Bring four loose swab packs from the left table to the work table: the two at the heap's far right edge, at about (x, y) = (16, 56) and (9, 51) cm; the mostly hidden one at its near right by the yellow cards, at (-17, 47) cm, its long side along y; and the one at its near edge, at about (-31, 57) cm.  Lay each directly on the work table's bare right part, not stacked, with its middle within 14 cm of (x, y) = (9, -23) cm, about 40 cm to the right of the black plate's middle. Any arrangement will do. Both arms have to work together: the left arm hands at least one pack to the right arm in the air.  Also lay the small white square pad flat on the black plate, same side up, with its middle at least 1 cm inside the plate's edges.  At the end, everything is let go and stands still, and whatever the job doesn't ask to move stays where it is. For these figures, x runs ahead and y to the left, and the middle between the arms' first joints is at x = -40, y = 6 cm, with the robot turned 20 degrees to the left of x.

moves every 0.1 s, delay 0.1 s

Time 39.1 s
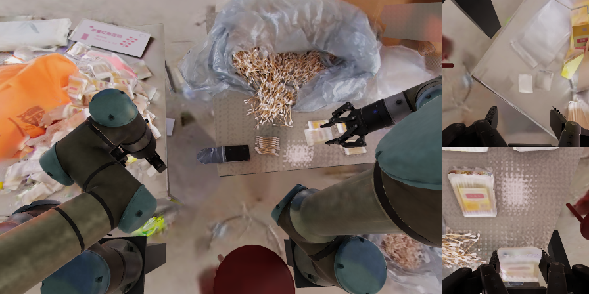C570 R590672320436576494511501401052 L449676300500600499431500573067

R531543493 L484508491
R516535498 L493503496
R510527499 L497502498
R504517500
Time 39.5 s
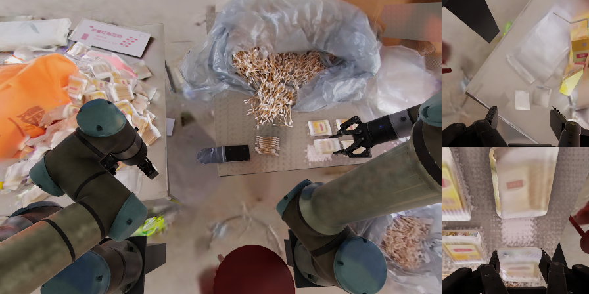C570 R599685319436577495509501400052 L445678298500600499431500573067

R502513500
R500506499
R500503499
hold
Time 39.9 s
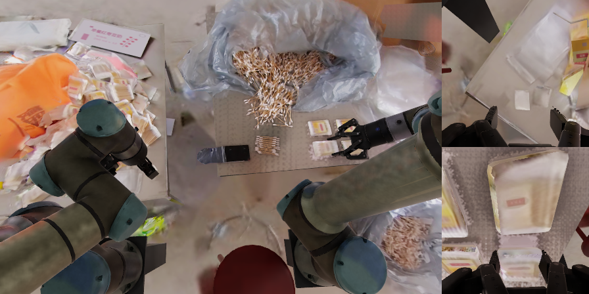C570 R599688319436576494509501400052 L445678297500600499431500573067

hold
hold
R500500500500500500515 L500507500
R500500500499500500515 L500514500501498500500
R500500500499500500515 L499527500500496500500
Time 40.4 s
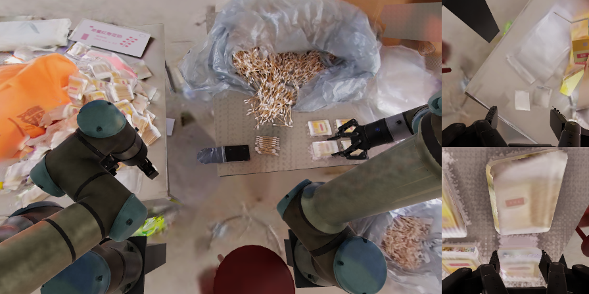C570 R599688319436576494509501400058 L445680297500600500431500572067

R500500500500500500509 L500534500500495500500
R501495500 L499533500499497500500
R502489500 L500526499
R507475501 L500516500
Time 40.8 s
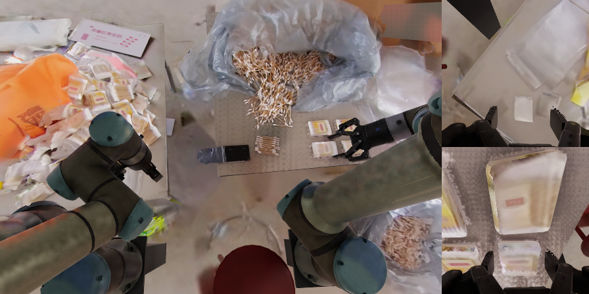C570 R599687319436576494509500400067 L445691298500600499428501569067

R510465501 L500511499
R518451502 L500504500500500500460
R522444501 L499502499500500500460
R529441502 L499500500500500500460
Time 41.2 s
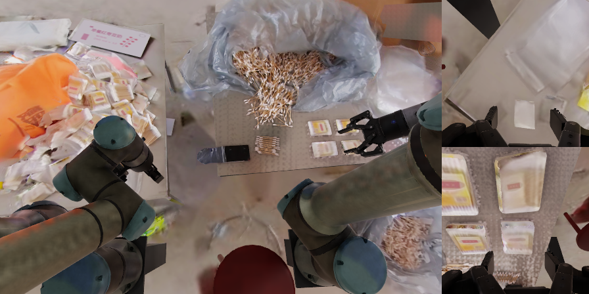C570 R605671320436576494509500400067 L445694297500600499428501569051

R531442502 L499500500500500500460
R529451503 L500500500500500500464
R525458502 L500500500500500500472
R516473501 L500500500500500500475
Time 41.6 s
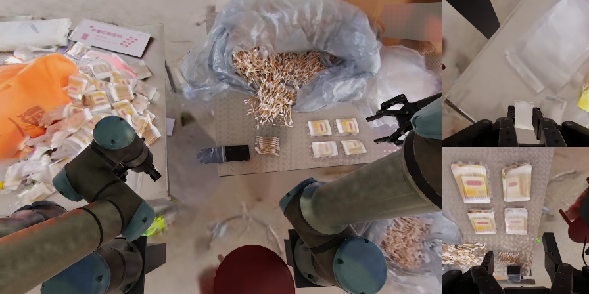C570 R615652321436576494509500400067 L445694297500600499428501569024

R511481500 L500500500500500500475
R504492500 L500500500500500500475
R502496500
hold
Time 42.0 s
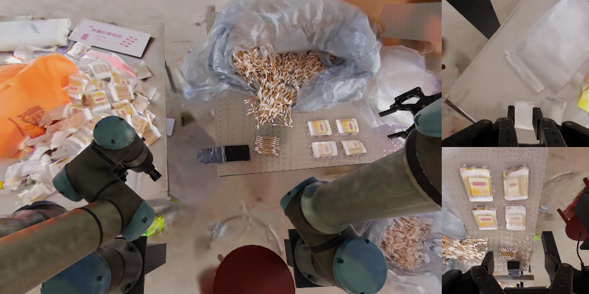C570 R618647321436576494509500400067 L445694297500600499428501569024

hold
L501494500
L502488501
L506471502
L509460503
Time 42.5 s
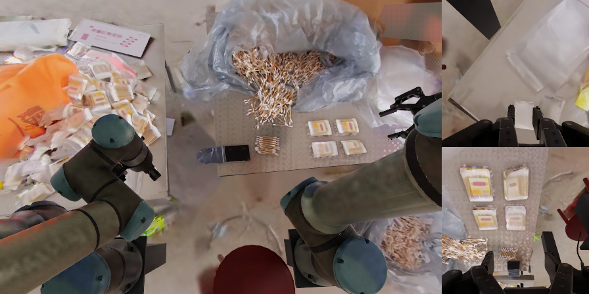C570 R618647321436576494509501400067 L445690297500600499428501569024

L520456505
L529462506
L547477509
L558488512
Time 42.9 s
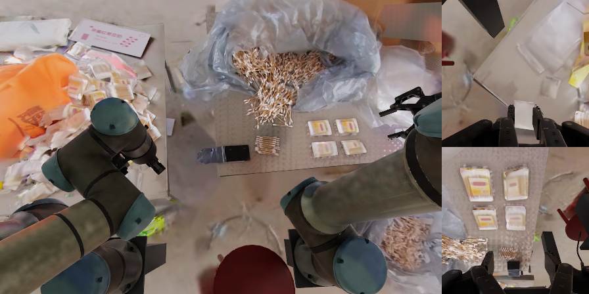C570 R618647321436576494509501400067 L455676300500600499428501569024

L568498514
L570499515
L572500515
L572500515
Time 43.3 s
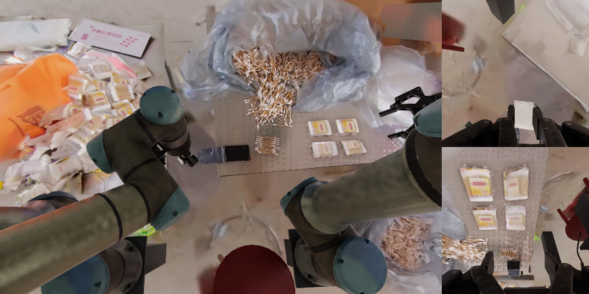C570 R618647321436576494509501400067 L480675305500600499428501569024

L571500514
L571500514
L562509513
L554517511
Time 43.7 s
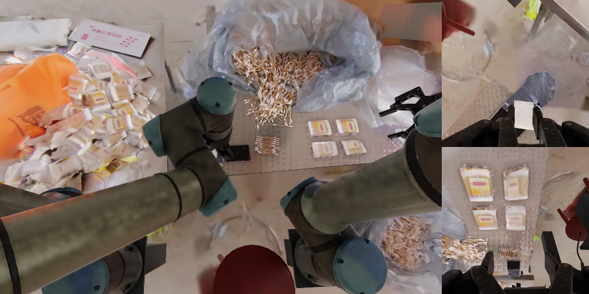C570 R618647321436576494509501400067 L506676311500600499428501569024

L537527508
L527529505
L512525503
L508518502
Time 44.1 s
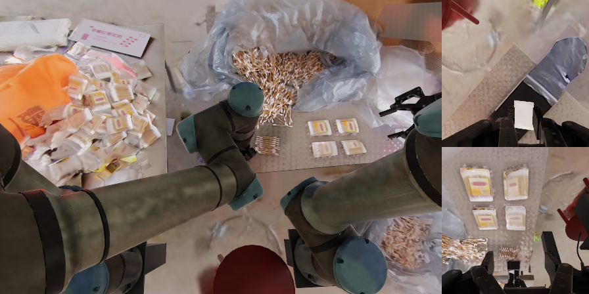C570 R618647321436576494509501400067 L517686313500600499428501569024

L503511501
L501509500
L500504499
L500502500
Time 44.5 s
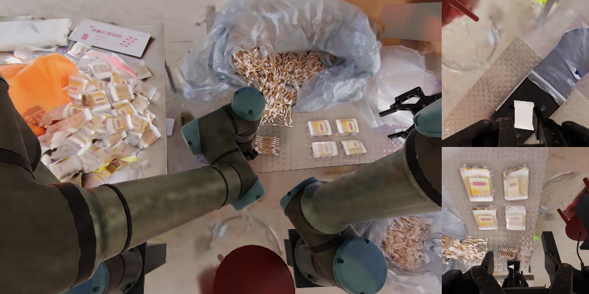C570 R618647321436576494509501400067 L518689314500600499428501569024

hold
hold
L500500500500500500531
L500500500500500500531
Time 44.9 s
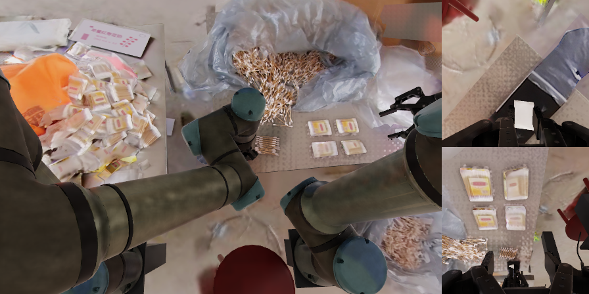C570 R618647321436576494509501400067 L518689314500600499428501569024

L500500500500500500531
L500500500500500500524
L500494500500500500511
L500487500
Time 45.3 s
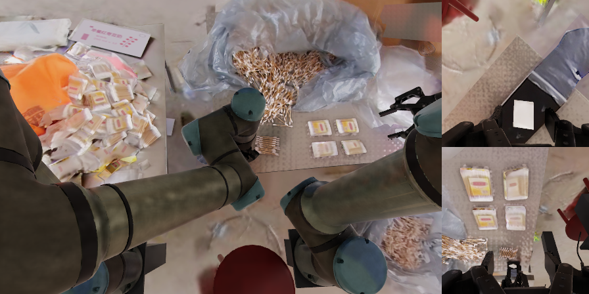C570 R618647321436576494509501400067 L517689314500600499428501569056

L500469500
L501457501
L501445501
L501442501
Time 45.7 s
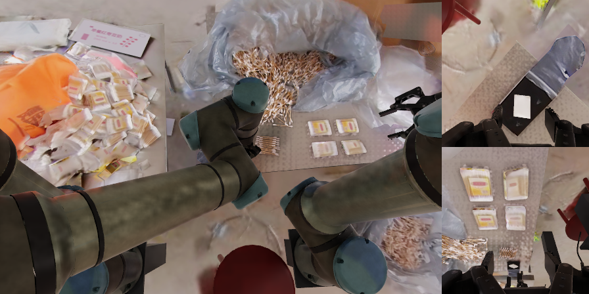C570 R618647321436576494509501400067 L518675314500600499428501569056

L500448500
L500457500
L500472500
L501480501
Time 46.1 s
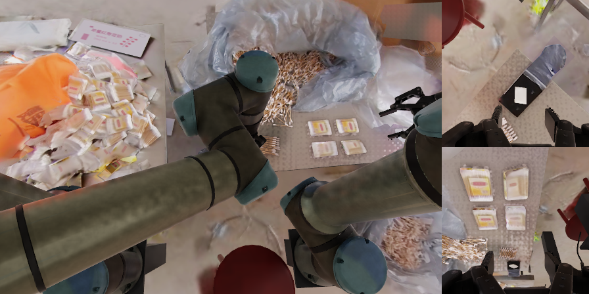C570 R618647321436576494509501400067 L517659314500600499428501569056

L501491501
L500496501
L500499500
hold
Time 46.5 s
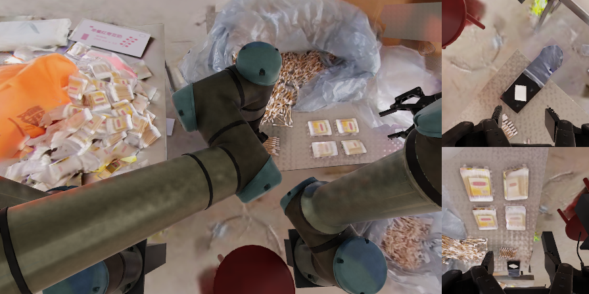C570 R618647321436576494509501400067 L518657314500600499428501569056

hold
hold
hold
hold
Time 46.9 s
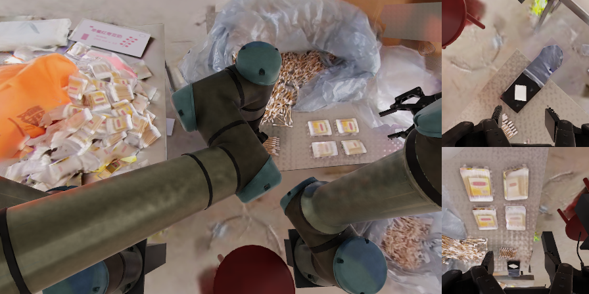C570 R618647321436576494509501400067 L518657314500600499428501569056

hold
hold
hold
hold
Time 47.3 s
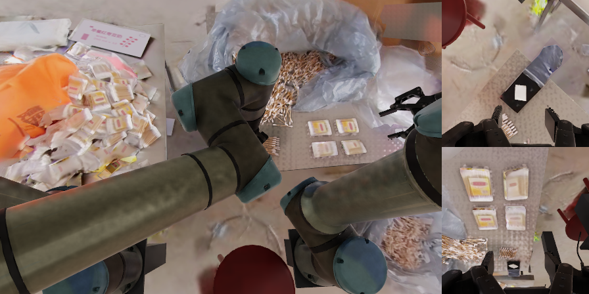C570 R618647321436576494509501400067 L518657314500600499428501569056

hold
hold
hold
hold
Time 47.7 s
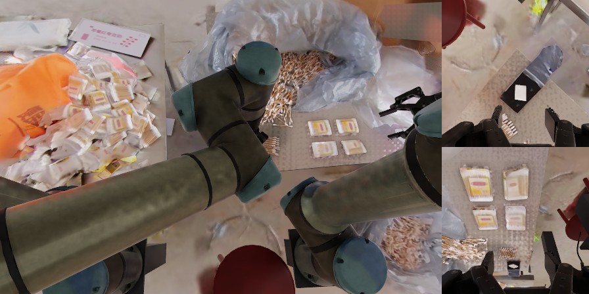C570 R618647321436576494509501400067 L518657314500600499428501569056

done
